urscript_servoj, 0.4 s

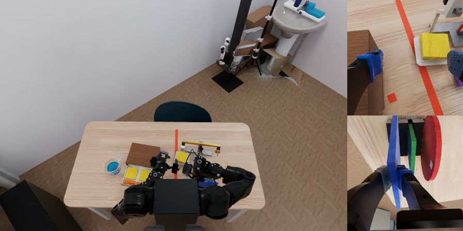R joints 53 50 -78 115 52 12 -84, 186 -128 159, -3 -16 -99, 97 -22 1, 8. L joints -4 -25 40 104 -22 23 27, 302 45 154, 79 -25 -56, -30 -95 1, 82. Camera -180 -2 1279, 57 1 -82, 1 -100 -1
servoj([0.9174, 0.8770, -1.3644, 2.0110, 0.9151, 0.2097, -1.4740]) # right
rq_move(234) # right
servoj([-0.0770, -0.4384, 0.6976, 1.8085, -0.3852, 0.4065, 0.4698]) # left
rq_move(35) # left

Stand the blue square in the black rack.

servoj([0.8704, 0.8186, -1.3720, 1.9556, 0.8607, 0.2047, -1.4789]) # right
rq_move(255) # right
rq_move(37) # left
